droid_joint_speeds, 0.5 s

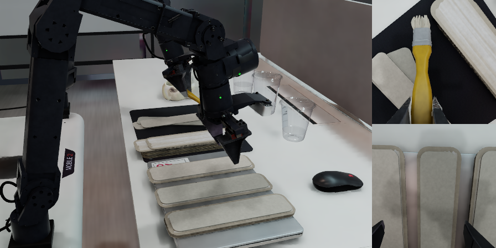R joints 14 100 82 -56 3 9, 375 -215 106, 23 1 -97, 8 -100 0, 81. L joints -26 99 80 -48 1 10, 365 125 115, 30 -18 -94, -57 -82 -3, 22. Camera 143 -899 475, 19 90 -40, 98 -21 0

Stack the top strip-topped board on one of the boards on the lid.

[0.00, 0.00, 0.00, 0.00, 0.00, 0.00, 0.09, 0.23, -0.57, -1.03, 0.92, -0.11, -0.18, 1.00]
